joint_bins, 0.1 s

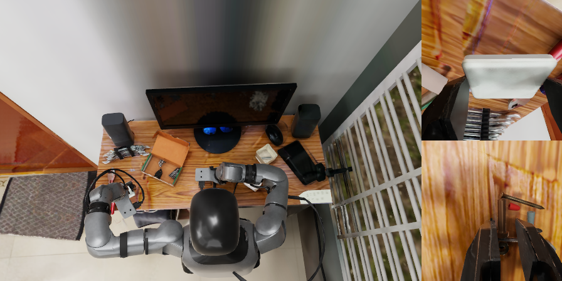R joints -72 -28 64 -14 48 76 15, 236 14 14, 9 31 -95, 100 -5 8, 17. L joints -76 115 -88 -4 46 -50 -24, 193 343 61, 21 9 -97, -42 91 -1, 64. Camera -45 11 1092, 39 0 -92, -4 -100 -2

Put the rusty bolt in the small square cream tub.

127 128 129 129 129 126 128 57 128 128 128 128 128 128 128 75
